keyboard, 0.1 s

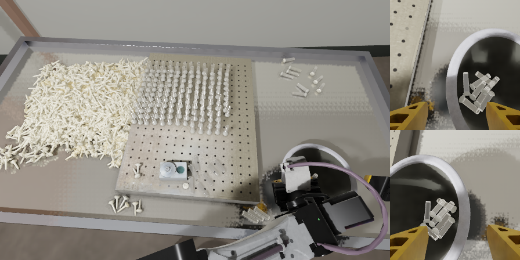R 498 568 150, -29 70 65, 94 35 4, 49. L 264 568 143, 22 71 67, 95 -32 3, 50. Camera 701, 0 88 47, 100 0 0

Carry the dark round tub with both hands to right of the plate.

esc
